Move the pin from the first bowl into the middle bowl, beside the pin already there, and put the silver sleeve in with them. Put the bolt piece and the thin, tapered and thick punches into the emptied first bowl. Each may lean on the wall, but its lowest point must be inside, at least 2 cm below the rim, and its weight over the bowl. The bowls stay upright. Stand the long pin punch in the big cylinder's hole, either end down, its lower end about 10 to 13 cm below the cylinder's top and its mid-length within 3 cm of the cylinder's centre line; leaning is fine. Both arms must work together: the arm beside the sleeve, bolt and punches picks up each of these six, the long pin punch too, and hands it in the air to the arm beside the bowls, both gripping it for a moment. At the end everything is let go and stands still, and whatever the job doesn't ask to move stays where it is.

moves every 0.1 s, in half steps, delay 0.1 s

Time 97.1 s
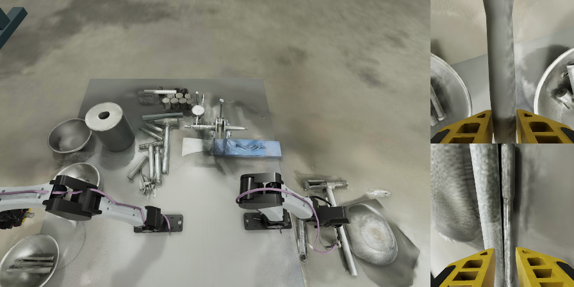C559 R630736296567574505426567499018 L338708286484598513512489599018

R495506496 L560532353480476459490
R494506498 L562524389486484463490
R494506500 L561518417489488466490
R496504501 L554510457494494471490
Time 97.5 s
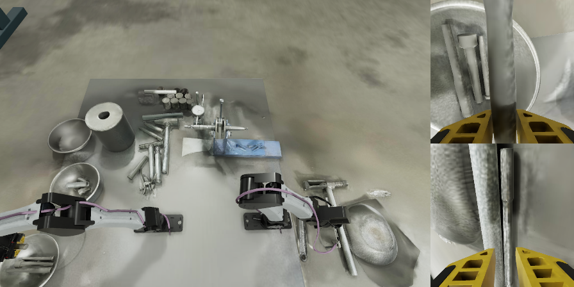C559 R630736295566575504425566499018 L341713266492600506500494600018

R498502501 L543504481496498476490
L537500496497500481490
L534500499497500482490
L534500499497500482490
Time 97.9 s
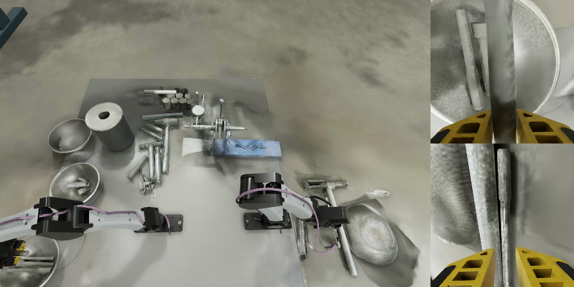C559 R630737295566575503425566499018 L342714263495600504498496600018

L534500499499500483490
L531500500498498485490
L524500503499500487490
L518502503501500490490
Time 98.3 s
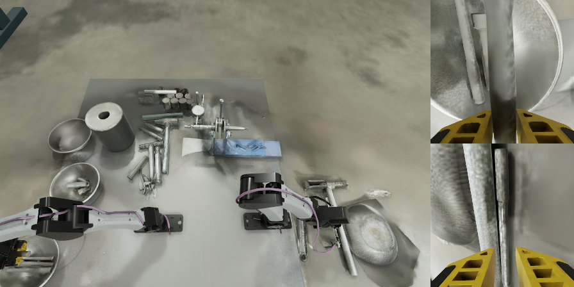C559 R630737295566575503425566499018 L345714263500600503498497600018

L510502501
L504502501
hold
hold
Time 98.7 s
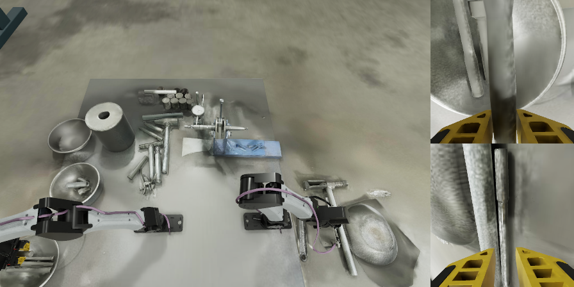C559 R630737295566575503425566499018 L347714263504600504498497600018

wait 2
R506504500 L496514501
R513510499501498498500 L496528501499498502490
R519514497 L495562503
R525514499500496494500 L495584503499498504490
